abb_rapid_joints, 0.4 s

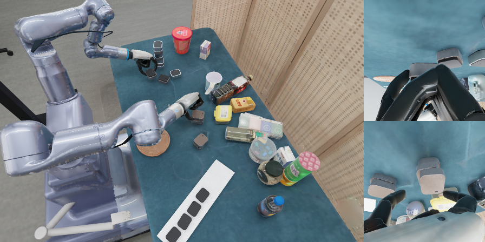R joints 87 -94 0 -81 -27 52 -67, 486 5 92, 36 -20 -91, 57 82 5, 61, tips 8 88 127, -2 137 145, -13 80 91, -31 83 85, -46 81 73. L joints -59 -85 47 -100 27 90 -45, 357 349 59, 18 -66 -73, 96 27 0, 46, tips 13 93 120, 31 132 139, 33 73 86, 42 80 64, 58 79 56. Camera 252 -503 907, 17 50 -85, 95 -32 0
T_ROB_R: MoveAbsJ [86.7,-93.9,-0.5,-81.0,-27.0,51.9,-67.0], vmax, fine, tool0;
T_ROB_R: g_MoveTo 60.5;
T_ROB_R: Set_thumb [7.7,88.0,127.3];
T_ROB_R: Set_index [-2.1,137.3,145.0];
T_ROB_R: Set_middle [-13.3,80.2,91.4];
T_ROB_R: Set_ring [-30.9,83.2,84.9];
T_ROB_R: Set_little [-45.6,81.5,73.3];
T_ROB_L: MoveAbsJ [-59.2,-84.9,46.7,-99.7,27.2,89.6,-44.6], vmax, fine, tool0;
T_ROB_L: g_MoveTo 46.1;
T_ROB_L: Set_thumb [12.7,92.8,120.0];
T_ROB_L: Set_index [30.6,131.9,138.6];
T_ROB_L: Set_middle [32.6,72.6,86.1];
T_ROB_L: Set_ring [42.2,80.1,64.3];
T_ROB_L: Set_little [57.5,79.4,56.4];

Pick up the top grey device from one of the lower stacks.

T_ROB_R: MoveAbsJ [88.7,-97.0,-1.9,-78.6,-25.6,53.8,-71.1], vmax, fine, tool0;
T_ROB_R: g_MoveTo 68.2;
T_ROB_R: Set_thumb [7.7,88.3,127.0];
T_ROB_R: Set_index [-2.1,136.8,144.9];
T_ROB_L: MoveAbsJ [-56.2,-87.9,46.2,-92.5,26.7,86.6,-45.7], vmax, fine, tool0;
T_ROB_L: g_MoveTo 26.4;
T_ROB_L: Set_thumb [12.8,92.6,120.2];
